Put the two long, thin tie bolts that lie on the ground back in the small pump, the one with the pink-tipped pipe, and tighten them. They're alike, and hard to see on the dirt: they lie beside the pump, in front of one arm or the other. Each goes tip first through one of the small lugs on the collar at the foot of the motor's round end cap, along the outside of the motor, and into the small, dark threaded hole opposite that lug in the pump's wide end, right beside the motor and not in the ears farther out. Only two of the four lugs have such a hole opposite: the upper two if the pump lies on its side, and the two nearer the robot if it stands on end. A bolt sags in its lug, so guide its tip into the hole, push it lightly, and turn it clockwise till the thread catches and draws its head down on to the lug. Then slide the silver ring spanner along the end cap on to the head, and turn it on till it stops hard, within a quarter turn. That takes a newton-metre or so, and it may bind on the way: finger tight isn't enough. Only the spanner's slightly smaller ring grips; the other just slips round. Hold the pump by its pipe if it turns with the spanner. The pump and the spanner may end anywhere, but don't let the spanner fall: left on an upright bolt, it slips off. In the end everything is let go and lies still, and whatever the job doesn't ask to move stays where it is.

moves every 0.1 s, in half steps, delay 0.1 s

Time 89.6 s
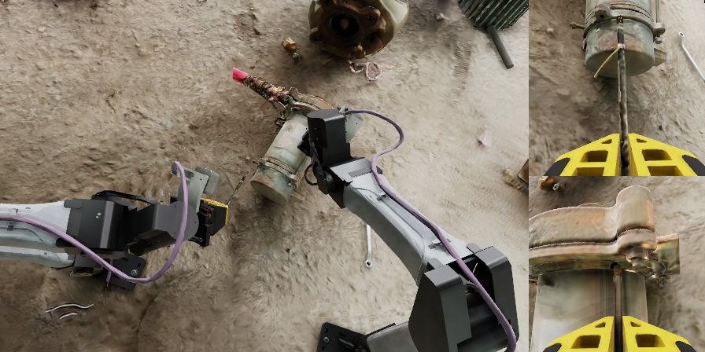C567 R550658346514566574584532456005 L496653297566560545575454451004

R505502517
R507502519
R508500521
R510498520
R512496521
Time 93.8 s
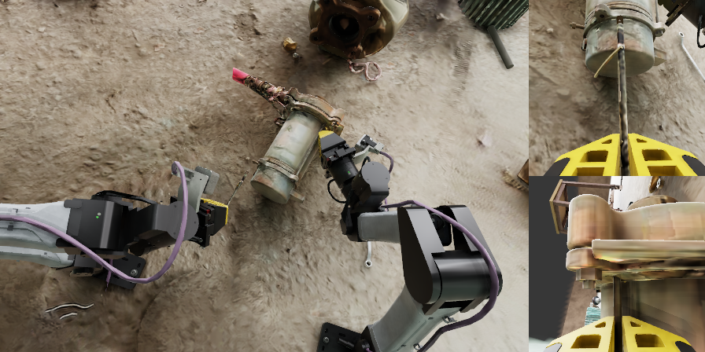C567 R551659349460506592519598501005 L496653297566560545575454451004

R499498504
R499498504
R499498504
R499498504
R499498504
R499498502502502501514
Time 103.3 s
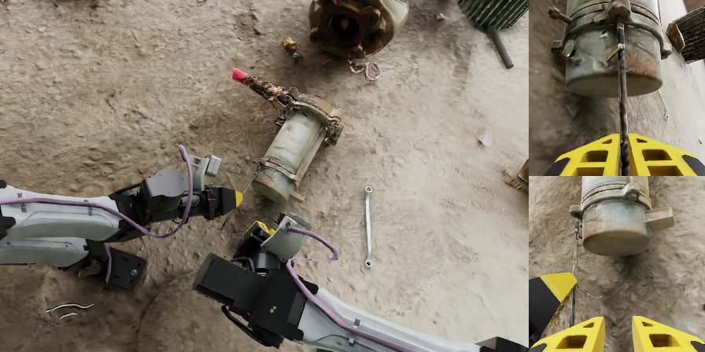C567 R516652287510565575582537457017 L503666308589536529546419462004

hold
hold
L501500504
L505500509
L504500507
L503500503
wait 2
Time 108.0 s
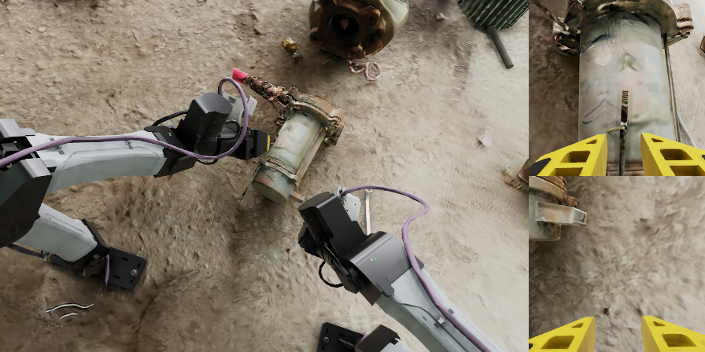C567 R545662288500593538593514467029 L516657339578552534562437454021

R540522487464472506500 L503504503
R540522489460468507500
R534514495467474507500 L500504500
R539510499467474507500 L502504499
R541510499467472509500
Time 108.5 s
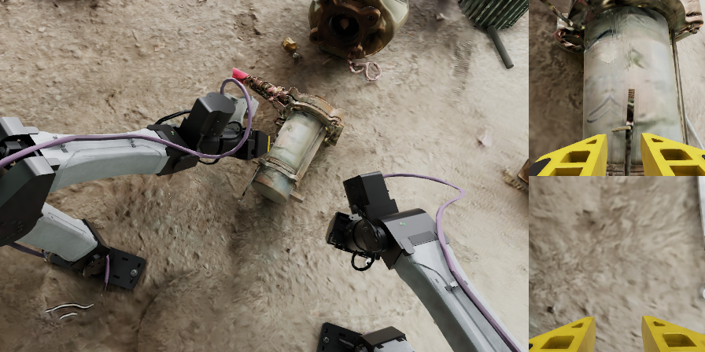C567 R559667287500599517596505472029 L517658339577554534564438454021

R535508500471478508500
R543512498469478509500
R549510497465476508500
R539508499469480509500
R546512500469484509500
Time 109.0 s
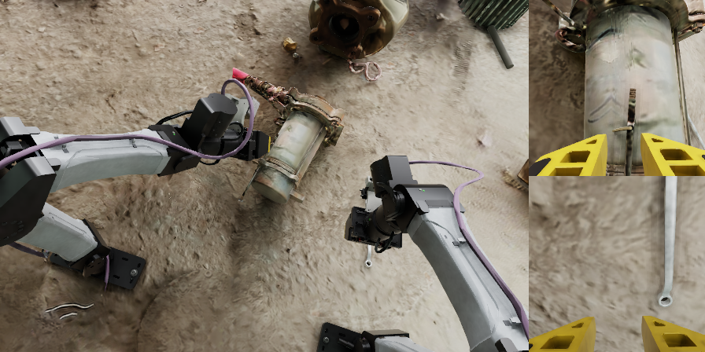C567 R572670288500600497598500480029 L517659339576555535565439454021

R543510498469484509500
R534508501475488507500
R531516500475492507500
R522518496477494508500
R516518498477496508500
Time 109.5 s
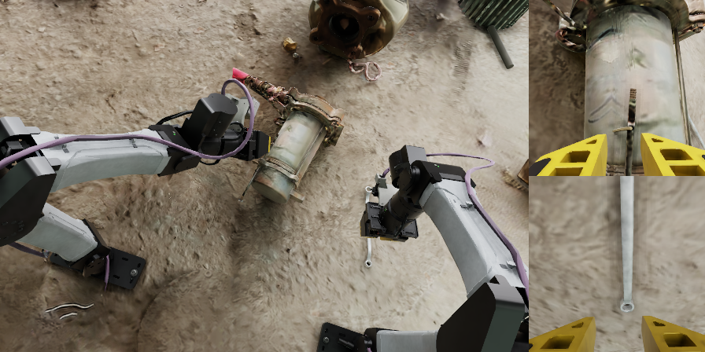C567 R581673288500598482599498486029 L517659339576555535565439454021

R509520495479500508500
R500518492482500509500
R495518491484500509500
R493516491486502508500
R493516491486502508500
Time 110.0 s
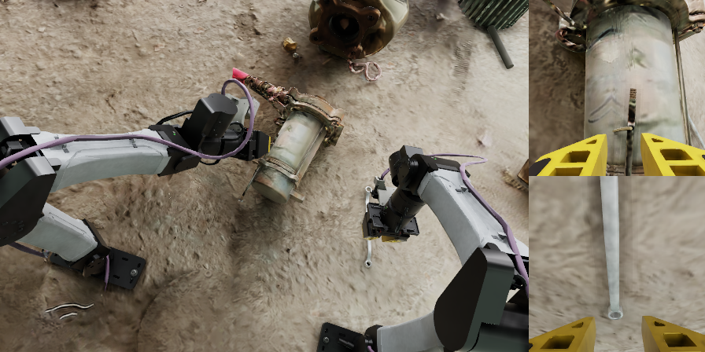C567 R583678288499596473599498488029 L517659339576555535565439454021

R493518491486502508500
R493518491486504508500
R494514493488504508500
R493508496490504507500
R493504496493504506500
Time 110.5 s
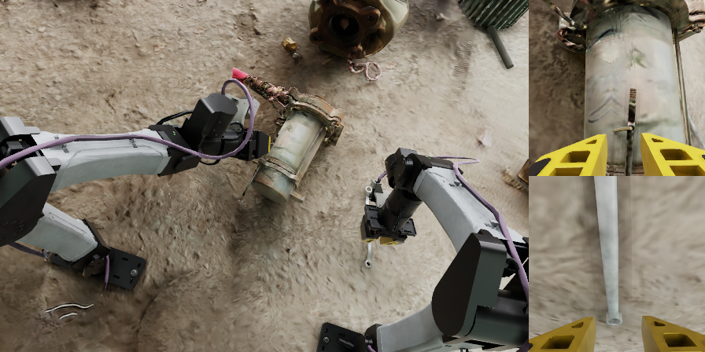C567 R583681287498595468599498488029 L517659339576555535565439454021

R493500498494504508500
R493500498494504508500
R493500498494504508500
R491500496496502507500
R490500494495502505500
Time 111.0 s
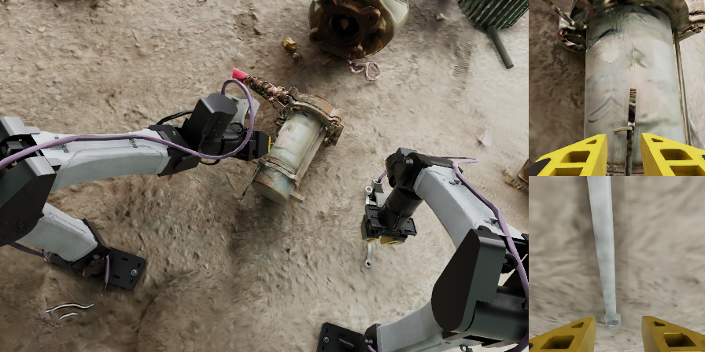C567 R584681287498594466599498487029 L517659339576555535565439454021

R491498496
R493500498
R496500499
hold
hold
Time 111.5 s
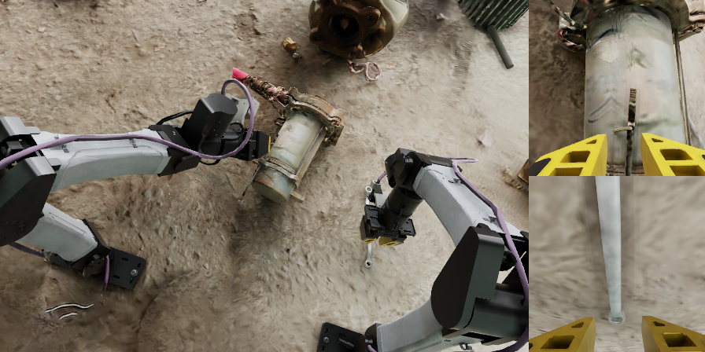C567 R583681286496593465599500487029 L517659339576555535565439454021

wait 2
R501508504502500499500 L507490509513498496500
R500516506504500499500 L513482517524494491500
R499526502 L520488511534494488500
R498534501 L518500503537494490500
R499532496 L506510500528496496500
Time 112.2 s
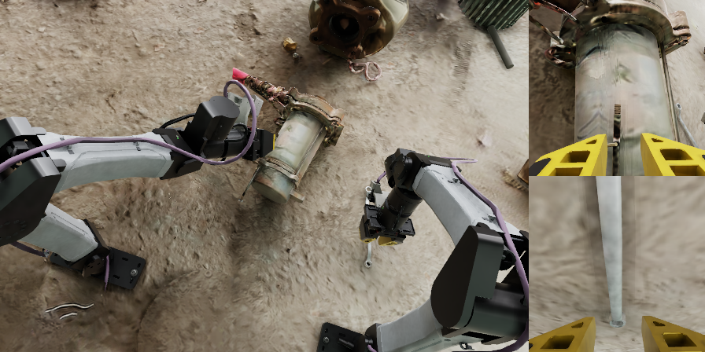C567 R583682286495594465599500486029 L520657340578548541563441450021

R499528496 L498510501518496499500
R499524496 L495504504512498499500
R498524494 L493512498507498502500
R498524494502500499500 L490522494504500505500
R499522496 L489528491502500506500
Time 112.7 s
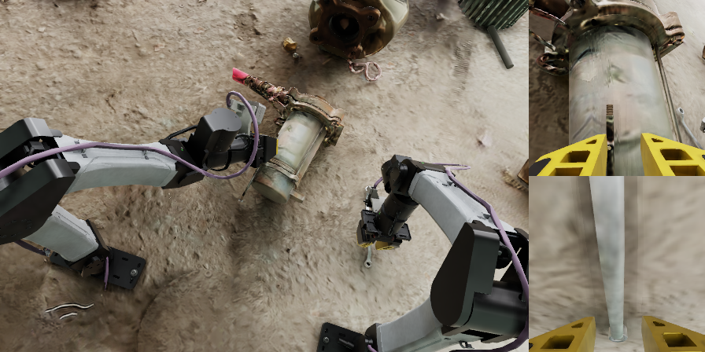C567 R582686285495593465599500486029 L521657339578543545562444446021

R498522494 L490532486500502508500
R499518496 L489528489502502506500
R499514496 L490520493
R501512502 L489518497
R500510500 L491514496
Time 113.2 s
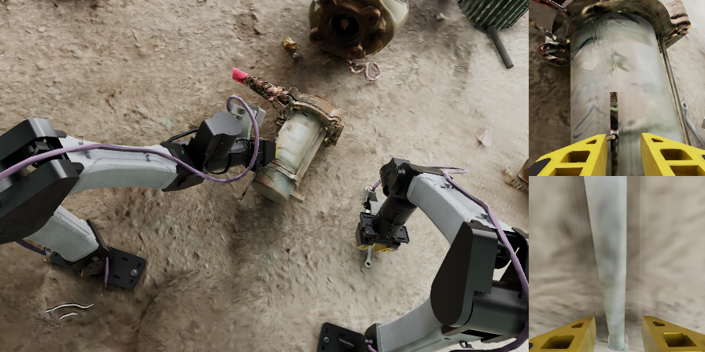C567 R582688284495593465599500486029 L521660338578545544563444445021

R500510500 L491514496
R499510498 L491514496
R499508498 L493512498
R500506500 L496506501
hold
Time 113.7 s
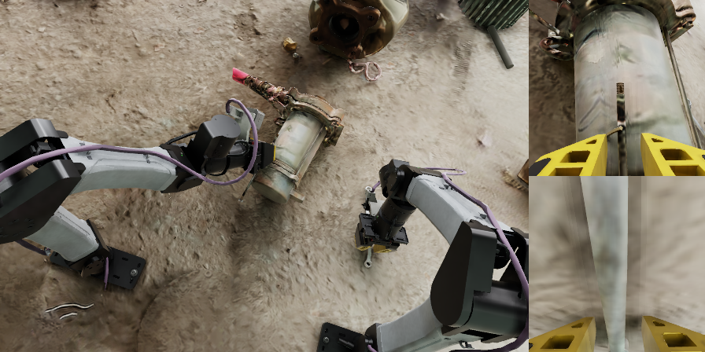C567 R582689283495594465599500486029 L520661337578545544563446445021

hold
hold
R501502502500500500470 L498502501498498501484
R501502502500500500470 L498502501498500501484
R502502501500500500488 L499502498498500501493
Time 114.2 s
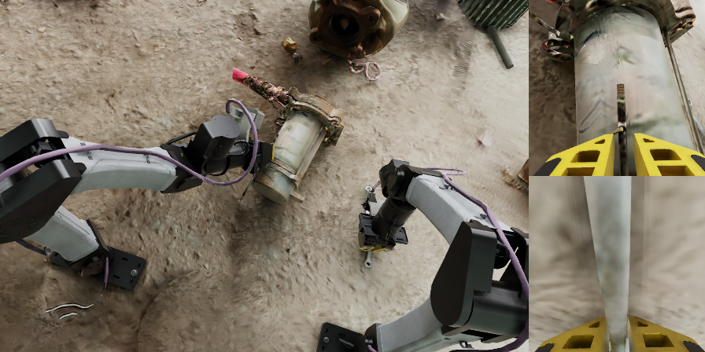C567 R582689284495594465599500486010 L520661337577545545563446444008

R502502501499500498492
R502502501499500498492
R501502502499500498492
R499472496 L506492498493504490506
R496442493496500501492 L513484496488508480500
R496440493 L515484494488508480500
R480430503513504496492 L516482506485504475500
R466428512531508493492 L515480517483500469500
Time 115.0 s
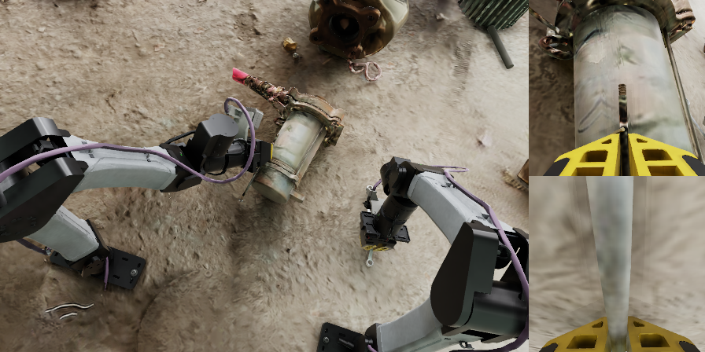C567 R582687284495593464599500486008 L520661338579544543561443446005

R459434518541514491492 L521476523477502461500
R459448524545520489492 L526474526471506454500
R457462525545524489492 L525478530472508458500
R453466524549524490492 L524482535475508463500
R453460524553522489492 L522480535479508469500
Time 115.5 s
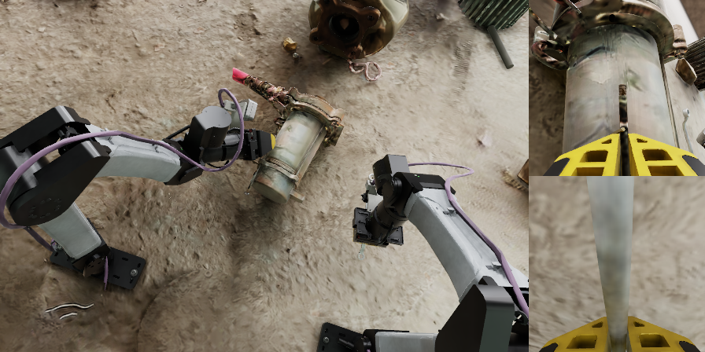C567 R574678287500599487598498479008 L522661343587533537548423458005

R454454529557522488492 L521480531482508472500
R458452535558524486492 L523474529483512468500
R462454534560526485492 L527466530481514462500
R464454535560526485492 L526478532481514468500
R467450536563528487492 L524490533483514478500
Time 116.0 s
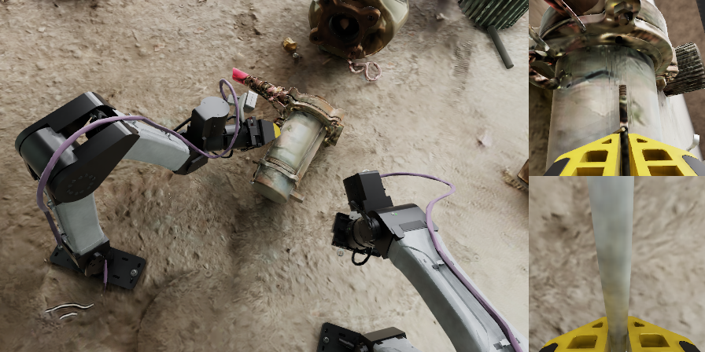C567 R562674288506599515596499471008 L525661350593522529532411468005

R465446539565528486492 L519494530488512487500
R466444541567528487492 L516496527494508493500
R466442541568528489492 L510494522499506496500
R468438540570530491492 L509492518
R467436538570530491492 L506494513
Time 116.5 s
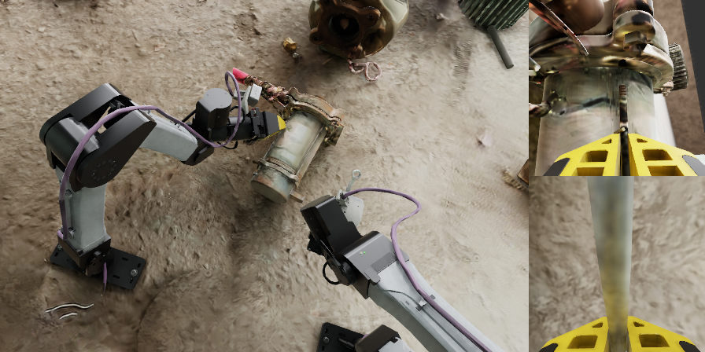C567 R552670290516589543593500464008 L528661354596517524524407473005

R467434536571528493492 L503496512
R467436536570528491492 L503494510
R468436534570528491492 L503494510
R467434532570528491492 L503494510
R463426531571526495492 L503494510
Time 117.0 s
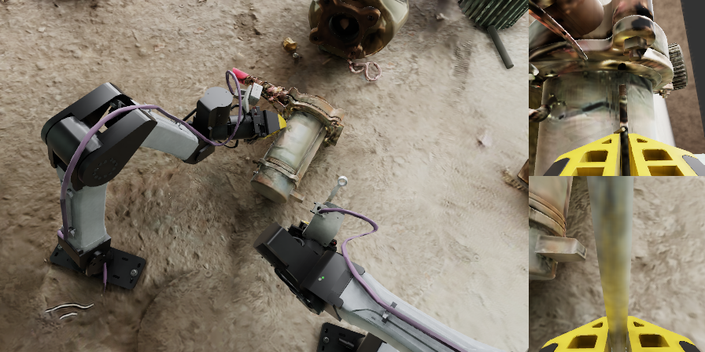C567 R542666292526570566591505458008 L529661354596517523523407473005

R459418532574524496492 L503494510
R459414530572522498492 L502494508
R474424526560518500492 L499496504
R479432521549514499492
R482438517543510496492
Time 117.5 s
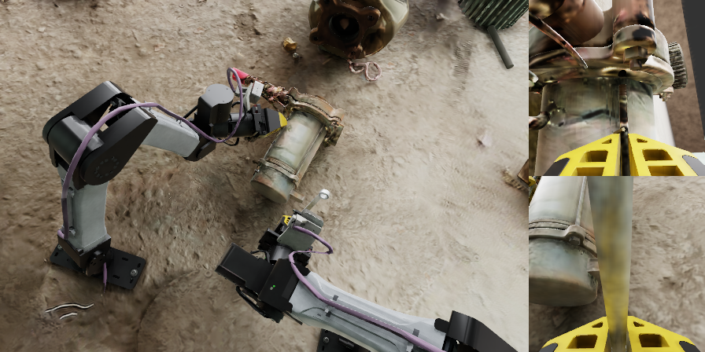C567 R533661295535548581587514453008 L529661356596518522523407473005

R477444515536508494492
R480448510531506493492
R486448508529504494492
R488450508527502492492
R488452508525502493492
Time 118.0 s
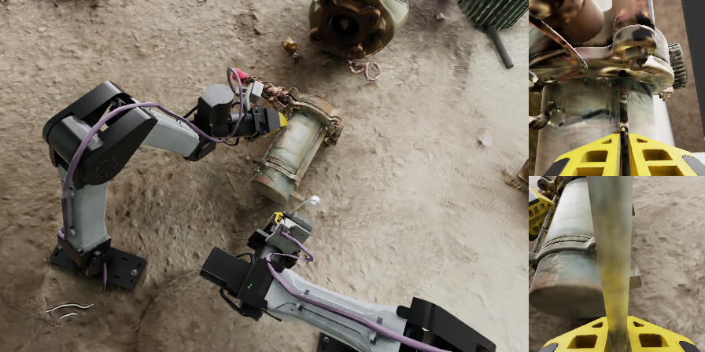C567 R528660296538537584586519452008 L529661356596518522523407473005

R484452509524502491492
R488452508523502492492
R493454506519502493492
R499454504517500493492
R501456504515500494492
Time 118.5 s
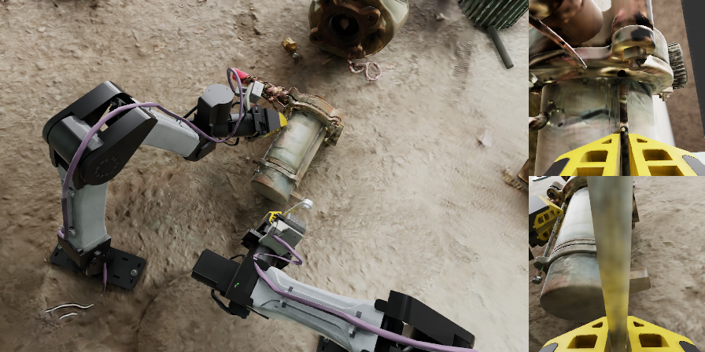C567 R526659297540533586585520452008 L529661356596517522523407473005

R501456504515498494492
R501458504515498494492
R499460504513498494492
R499466504512500497492
R501474502508500500492
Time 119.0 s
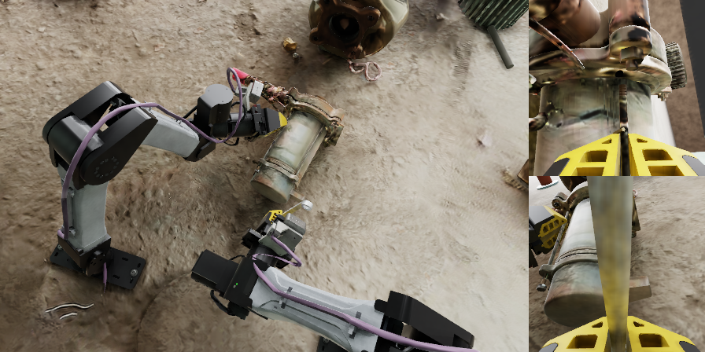C567 R526657297541529587586520453008 L529660356596517522523407472005

R502484499
R502496499
R502502499
R502506499
R502506499
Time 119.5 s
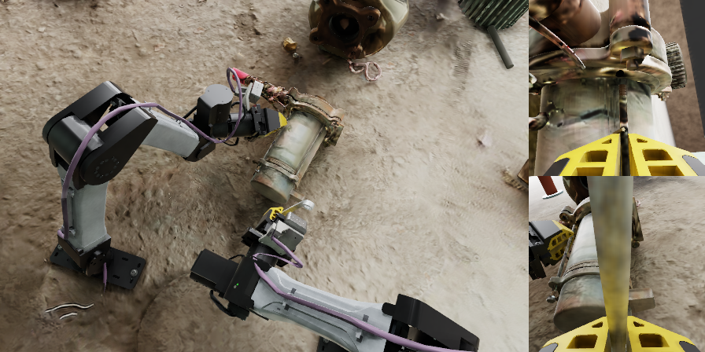C567 R526653297541525588586521454008 L529661356596517522523407472005

R500506500
R500506500
R500506500
R500506500
R500506500
R500506500
R502506499 L501500502
R502506499 L501500504
R502506499 L502500508
L501498512
L502498514
L504496515
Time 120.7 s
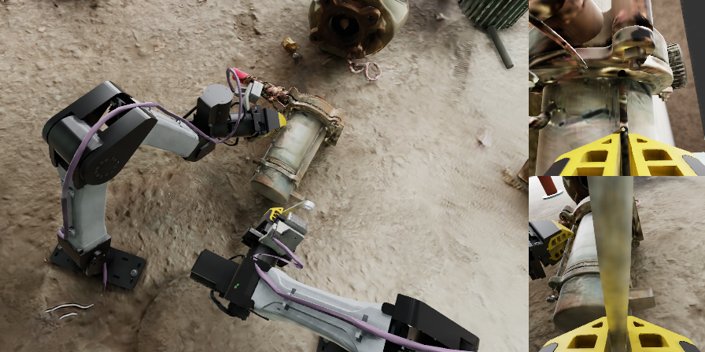C567 R526653297540525588586522454008 L529661356596517522523407473005

L507496517
L507494519
L508494521
L510494520
L510492522
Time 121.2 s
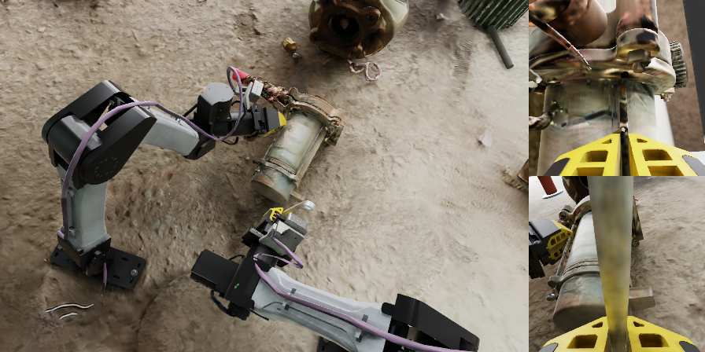C567 R526653297540525588586522454008 L529661356596519521524406474005

L511492524
L513492523
L517496522503502497500
L518496520
L518496520
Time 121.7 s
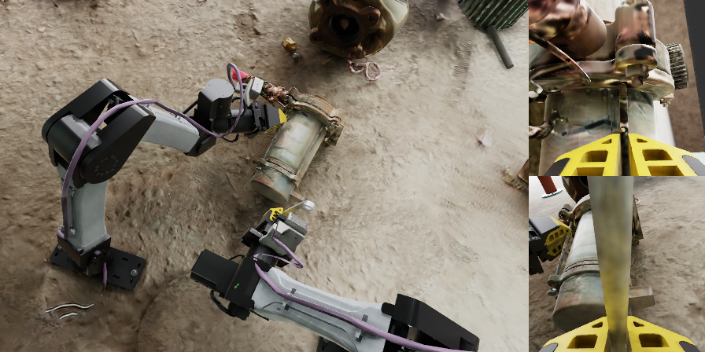C567 R526653297540526588586522454008 L529660358596519521524406474005

L516494518
L514494519505498496500
L509512518510496512500
L507526519511494524500
L505528519511494526500
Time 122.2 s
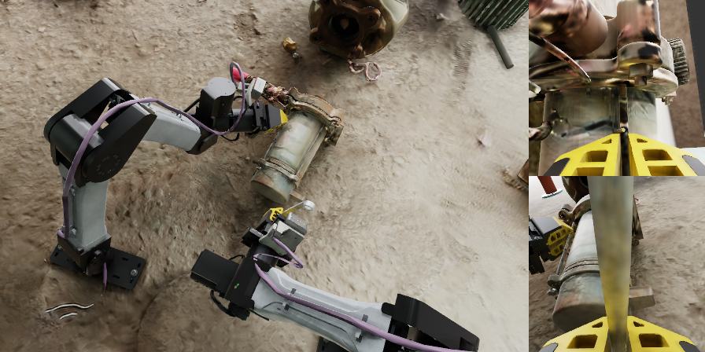C567 R526653297540526588586522454008 L530661358596521519525407474005

L502522520517490532500
L502520522522488540500
L500520523528486546500
L498518523529484550500
L496518524531484552500
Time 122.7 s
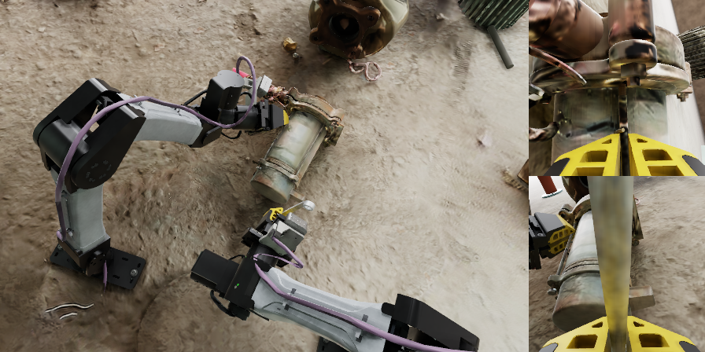C567 R526654297540526588586522454008 L531661357592534520539415466005

L492518523530482554500
L489518522530484554500
L486518518530484556500
L486516518530486556500
L484514517530486556500
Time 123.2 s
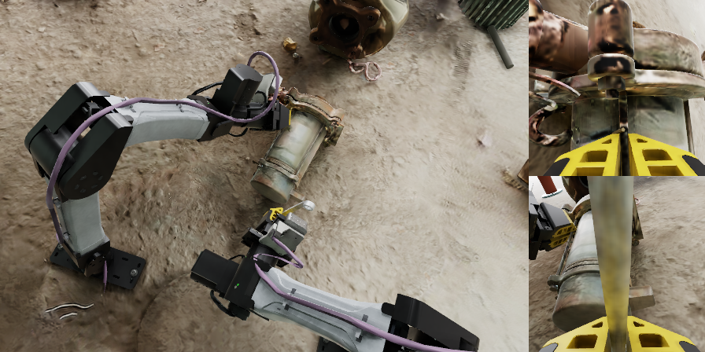C567 R526654297540526588586522454008 L532661358580552531560434456005

L484514517530486556500
L482512516530486556500
L482510516530486556500
L482510516530486554500
L480508516530486556500
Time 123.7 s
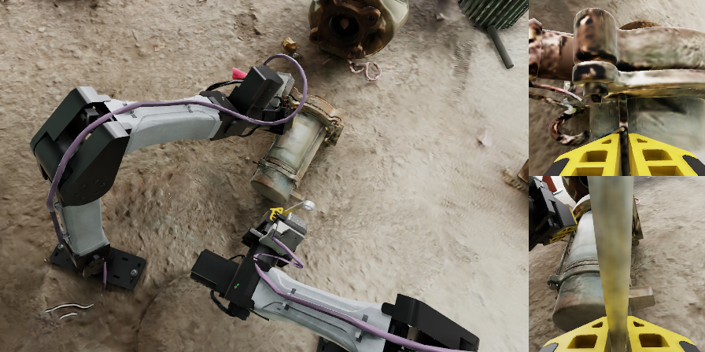C567 R526654297540526588586522454008 L532661359563565543576459450005

L480508516530486556500
L485508513523490545500
L491506511517494531500
L496504507512496520500
L502502506508498514500
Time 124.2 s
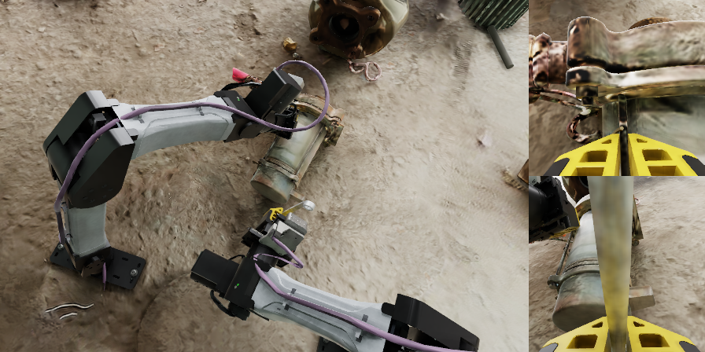C567 R526654297540526588586522454008 L532660359549570552583480448005

L502502506508498512500
L502502506508498512500
L502502506508498512500
L502502506508498512500
L502502506508498512500
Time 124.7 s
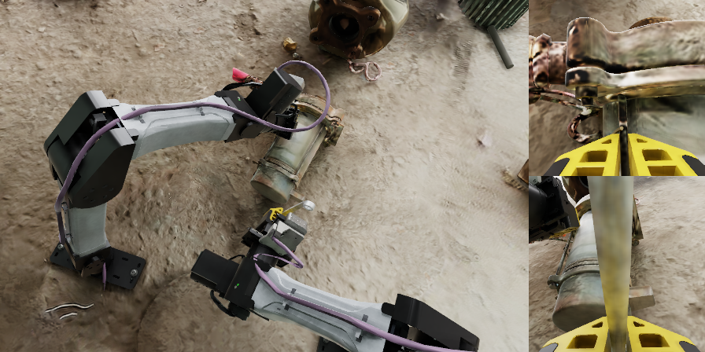C567 R526654297540526588586522454008 L532660359549570552583481448005

L502502506507498510500
L500502508507496509500
L500502508506496507500
L500504508505496505500
L502504506
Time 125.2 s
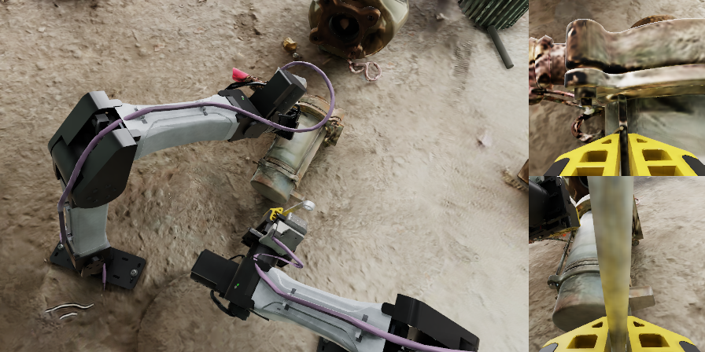C567 R526654297540526588586522454008 L532660359545572553584486448005

L502504506
L504504505
L504504505
L504504505
L503504503501500498514
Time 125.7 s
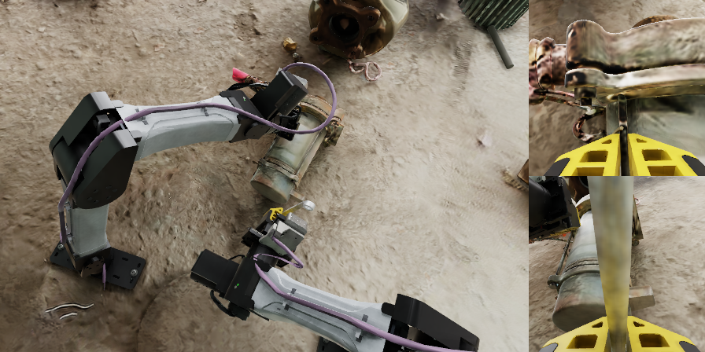C567 R526654297540526588586522454008 L532660359544571555585488448004

L501502504499500498514
L502500501497500497509
L505496496494502493500
L498480492494506500540
L489464489493510506540
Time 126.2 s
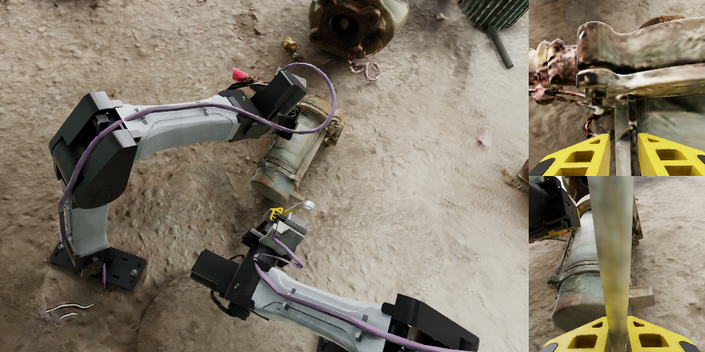C567 R526654297540526588586522454008 L530660360540572557586492449026

L497446490500524506524
L497442488505536511500
L489454489507544517500
L479464493506546521500
L476466494506548521500
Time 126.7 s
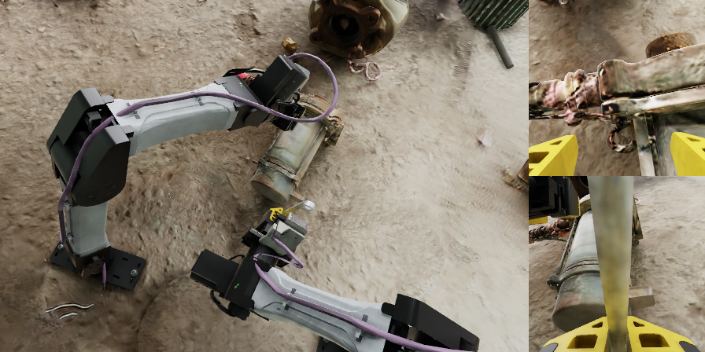C567 R526654297540526588586522454008 L528655364539572558580506440059

L479464493506550521500
L483464490506552521500
L485462490506552521500
L483466490506552521500
L483472490506552521500
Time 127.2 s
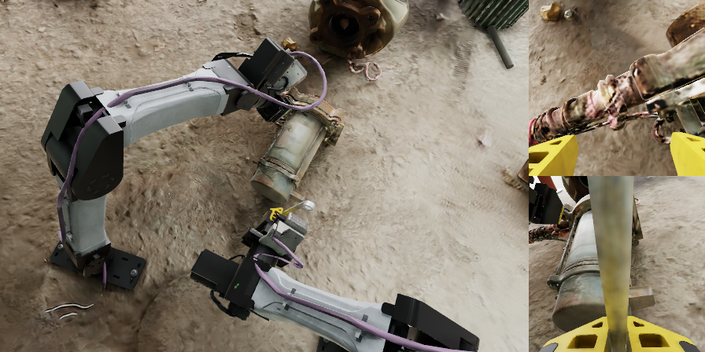C567 R526654297540526588586522454008 L522654370537574556561527425059

L483478490506552523500
L483480490506552523500
L485482492506552521500
L487488491504550522500
L488494493504550522500
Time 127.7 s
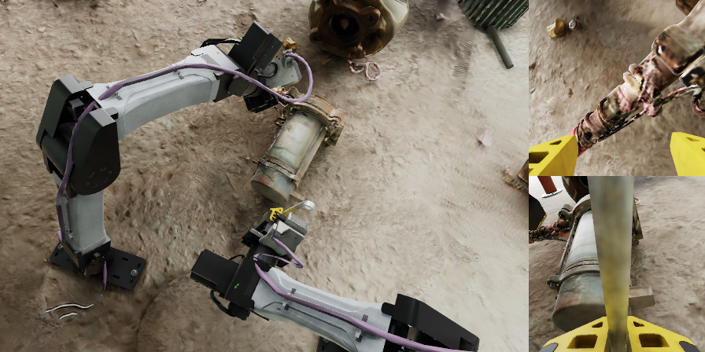C567 R526654297540526588586522454008 L516652374535576555534545417059

L488498493504550522500
L488508493503552524500
L488514493503550524500
L490514494503550524500
L490514493502550522500
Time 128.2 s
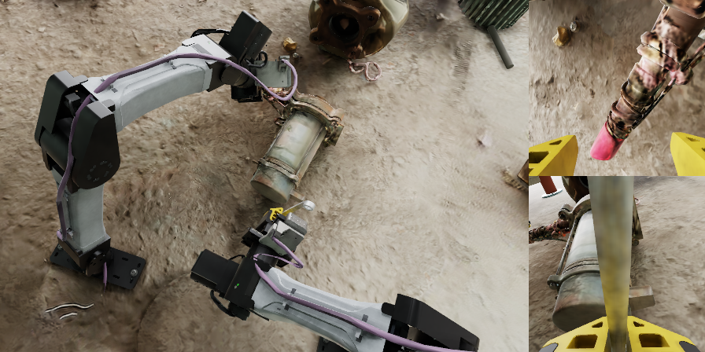C567 R526654297540526588586522454008 L510653379532577555503557418059

L490512494502550522500
L490512494502550522500
L496516499503548520500
L501520504503546518500
L513532509498536509500
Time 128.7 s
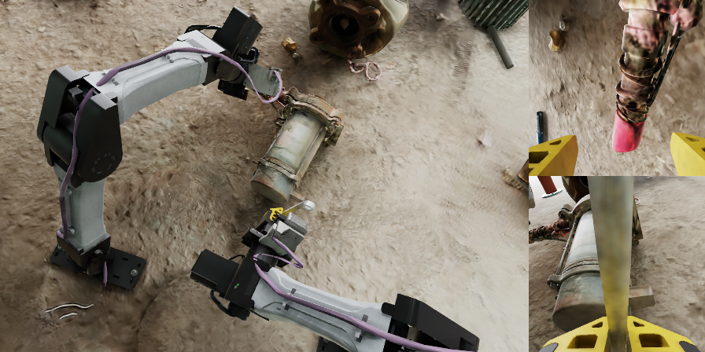C567 R526654297540526588586522454008 L505657384528579554471561426059

L523534514496526499500
L528522505493518491500
L531518498492514488500
L534510495491512484500
L534508495489510484500
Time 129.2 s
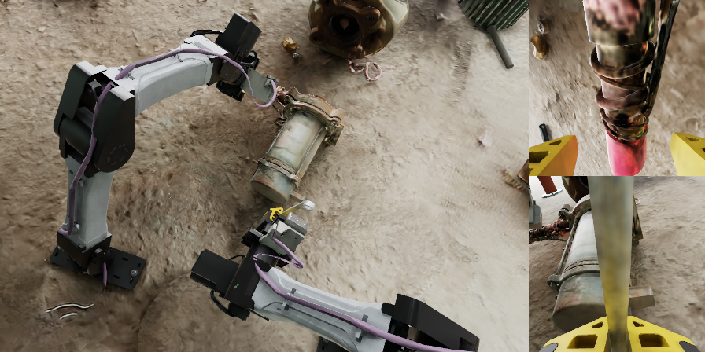C567 R526654297540526588586522454008 L504665389525580554458559431059

L531510493489508482500
L528510488487508485500
L527508486487508485500
L527508486487508485500
L527508486487508483500
